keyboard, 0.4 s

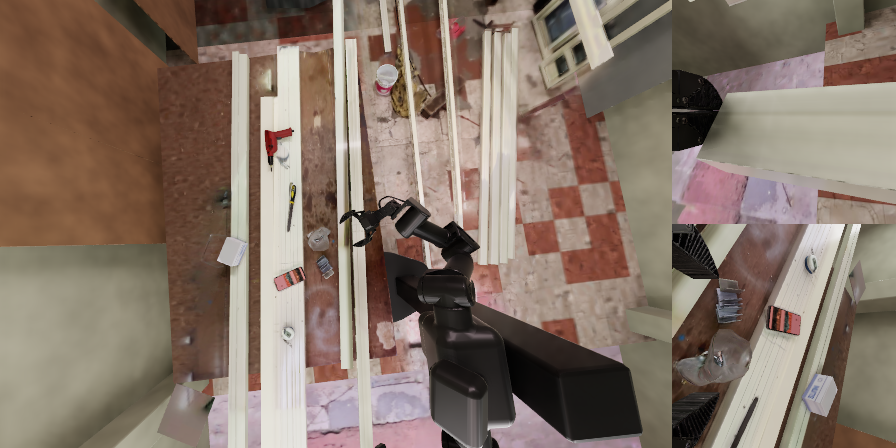R 41 967 32, -71 57 -41, -51 -1 86, 105. L 144 1200 -1132, -49 79 -37, 85 53 2, 0. Camera 1231, 0 100 8, 100 0 0

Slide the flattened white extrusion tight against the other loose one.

L> a2 w57 i2 e1
